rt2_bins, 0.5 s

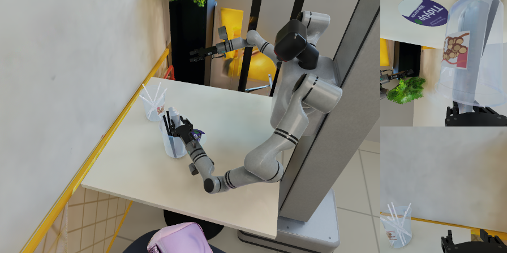R 510 -326 199, 92 26 -30, 27 -96 -1, 64. L 434 172 196, 66 -75 6, 75 66 -8, 36. Camera 166 910 963, 20 -67 -71, -96 -28 0

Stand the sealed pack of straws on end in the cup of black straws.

0 128 128 128 128 128 128 0 123 134 129 128 128 128 64
